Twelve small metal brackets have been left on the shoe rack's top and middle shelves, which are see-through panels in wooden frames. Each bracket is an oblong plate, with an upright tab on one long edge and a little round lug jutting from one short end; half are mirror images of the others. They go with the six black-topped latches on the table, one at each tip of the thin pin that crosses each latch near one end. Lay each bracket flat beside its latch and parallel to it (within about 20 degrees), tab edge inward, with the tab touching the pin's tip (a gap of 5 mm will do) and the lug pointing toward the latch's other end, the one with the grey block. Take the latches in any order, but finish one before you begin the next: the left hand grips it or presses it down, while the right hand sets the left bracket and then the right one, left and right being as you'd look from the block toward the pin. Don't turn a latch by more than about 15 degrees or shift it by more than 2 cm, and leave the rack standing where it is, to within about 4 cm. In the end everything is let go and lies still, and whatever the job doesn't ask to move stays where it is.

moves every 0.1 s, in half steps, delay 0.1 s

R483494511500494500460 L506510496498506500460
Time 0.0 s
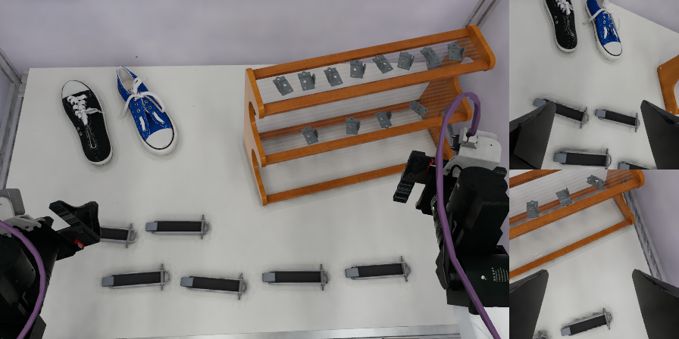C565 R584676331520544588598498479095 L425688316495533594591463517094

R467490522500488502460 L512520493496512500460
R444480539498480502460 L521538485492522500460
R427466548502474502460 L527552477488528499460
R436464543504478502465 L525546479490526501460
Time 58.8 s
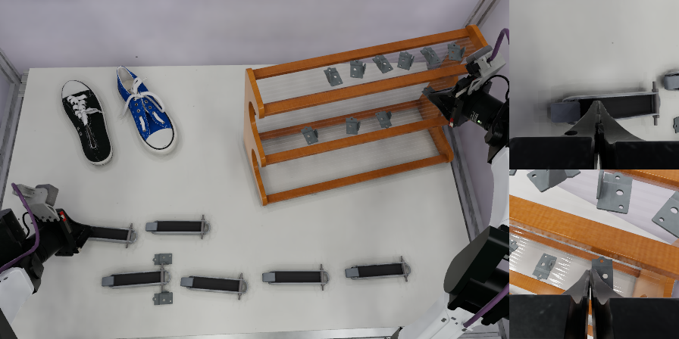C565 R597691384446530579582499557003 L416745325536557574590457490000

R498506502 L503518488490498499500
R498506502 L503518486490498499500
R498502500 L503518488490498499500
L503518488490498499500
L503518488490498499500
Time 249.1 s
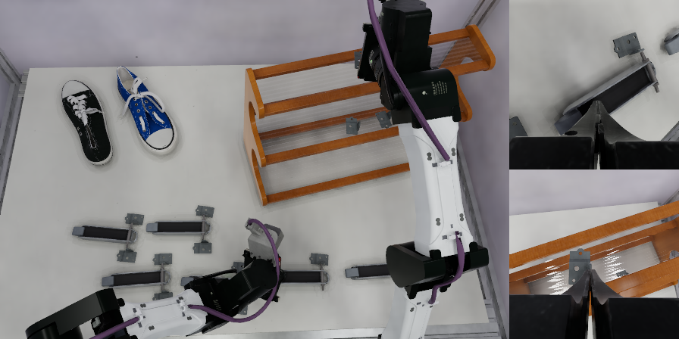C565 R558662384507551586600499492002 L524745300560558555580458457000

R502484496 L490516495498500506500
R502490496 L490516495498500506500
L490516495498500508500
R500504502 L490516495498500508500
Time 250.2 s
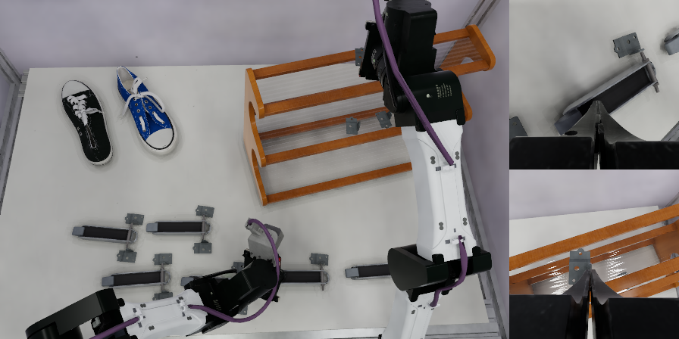C565 R558660383505550587600501494002 L524745300560558555580458457000

R494496434496454496499 L492516496498500506500
R496488420502446496499 L492514496498500506500
R497496414504442496499 L492516496498500506500
R493510415504442496499 L490516495498500506500
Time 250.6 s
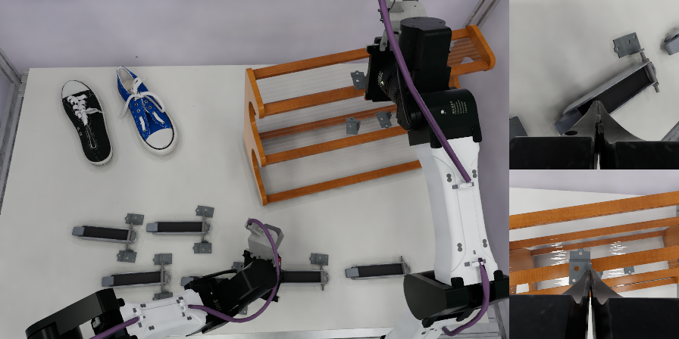C565 R557663372489555583599501512002 L525745300560558555580458457000

R488514435504450496499 L490516495498500506500
R487526443504450496499 L490516495498500508500
R487538443502450496499 L490516493498500508500
R491544441502452496499 L490516495498500508500
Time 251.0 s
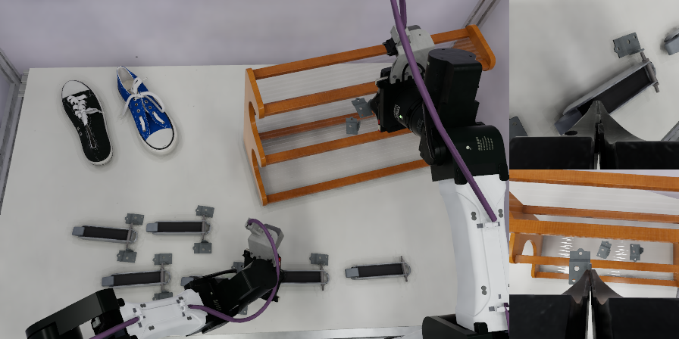C565 R557665359472555579594501534002 L525745300560558555580458457000

R489544437504452496499 L492516496498500506500
R487542437506452496499 L492516496498500506500
R487546437506452498499 L492514496498500506500
R488552435506452498499 L490516495498500506500
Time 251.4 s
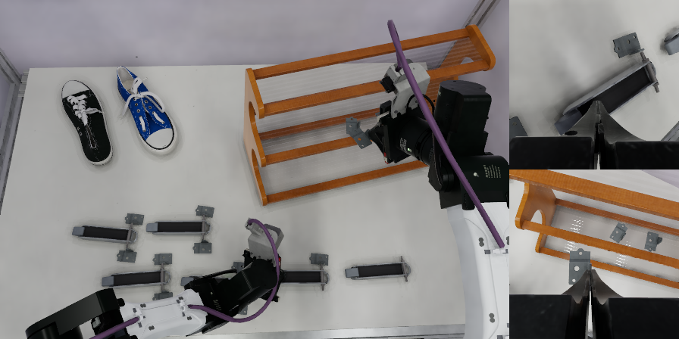C565 R557673348458556571586500551002 L525745300560558555580458457000

R488558435506452498499 L490516495498500508500
R486562433504450498499 L490518495498500508500
R485544453504460500499 L490516495498500508500
R485544453504462502499 L492516496498500506500
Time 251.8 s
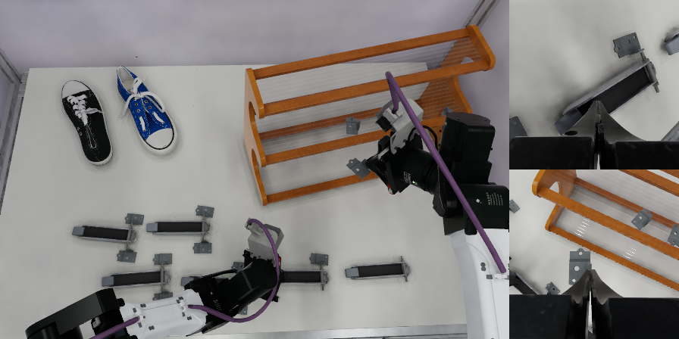C565 R556681338446556563576499565002 L525745300560558555580458457000

R485554445502460502499 L492516496498500506500
R486570431500458502499 L492516496498500506500
R487554441502464502499 L490516495498500508500
R483556437500462504499 L490516495498500508500
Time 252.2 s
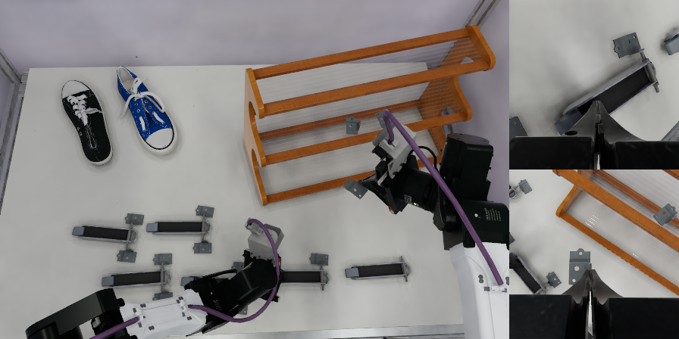C565 R556689331438555556565497576002 L525745300560558555580458457000

R482558433500462506499 L490516495498500508500
R482572423498460508499 L492516496498500506500
R484562433498466508499 L492514496498500506500
R480558433498464508499 L492514496498500506500
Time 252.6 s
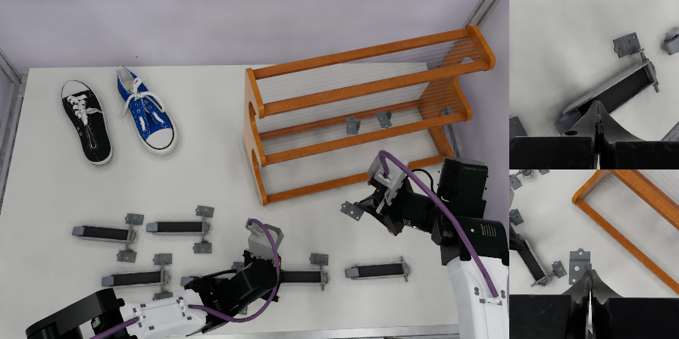C565 R555697322431555548554495584002 L525745300560558555580458457000

R478558433499464510499 L490516495498500506500
R476570423499462510499 L490516495498500506500
R480560431497468510499 L490516495498500506500
R478556433497468510499 L490516495498500508500
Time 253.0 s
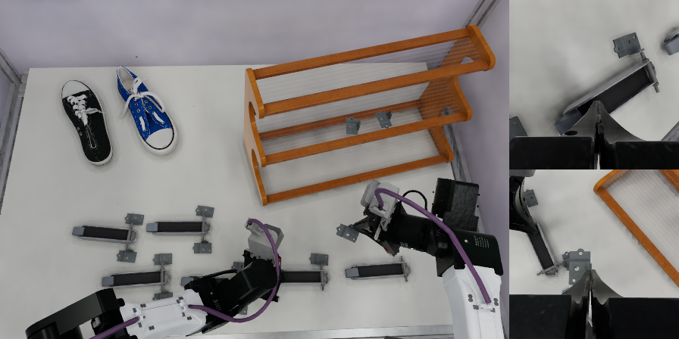C565 R554707314426555539542494590002 L525745300560558555580458457000

R476556433499468512499 L490516495498500508500
R474568422495468514499 L490516495498500508500
R476556431493474514499 L492516496498500506500
R476550433495474514499 L492516496498500506500
